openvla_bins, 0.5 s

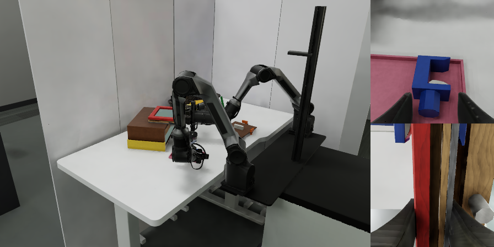R -33 -38 1422, -98 -7 16, -1 92 39, 26. L 35 129 1267, 22 10 97, 97 7 -23, 37. Camera 636, 1 -92 -38

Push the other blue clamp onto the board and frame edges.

128 128 128 128 128 128 0 127 132 136 129 132 130 97
